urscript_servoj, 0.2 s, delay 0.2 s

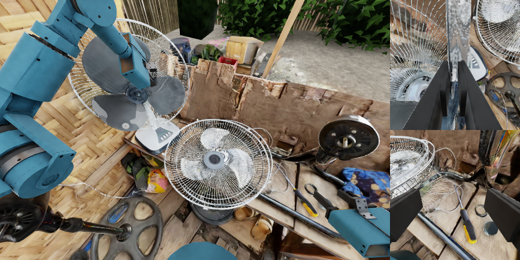R joints 88 -62 50 103 -26 -38 -123, 443 -389 222, 83 15 -53, 17 -98 0, 71. L joints -145 -97 120 -71 -11 95 39, 733 258 460, 47 -7 -88, -84 -33 -43, 8. Camera 270 4 727, 64 14 -76, 13 -99 -7
servoj([1.5307, -1.0802, 0.8712, 1.7940, -0.4565, -0.6684, -2.1442]) # right
rq_move(3) # right
servoj([-2.5267, -1.6945, 2.1019, -1.2382, -0.1958, 1.6592, 0.6880]) # left
rq_move(227) # left

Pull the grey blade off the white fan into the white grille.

rq_move(1) # right
servoj([-2.5056, -1.6798, 2.1550, -1.3493, -0.2174, 1.7315, 0.6364]) # left
rq_move(250) # left
